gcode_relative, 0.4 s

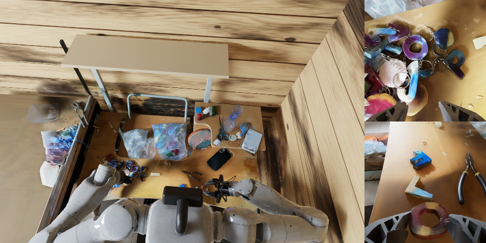R 238 -129 34, 12 79 -61, 99 -14 1, 41. L 245 320 83, 29 -14 -95, -27 -96 6, 31. Camera -99 -3 1283, 52 3 -85, 8 -100 1

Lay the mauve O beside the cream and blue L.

T1 G91 G1 X-0.2 Y-1.9 Z-13.7 A-0.2 B0.4 C0.0 S34.3
T2 G91 G1 X-20.1 Y69.0 Z-6.8 A-0.2 B-1.1 C29.3 S30.5
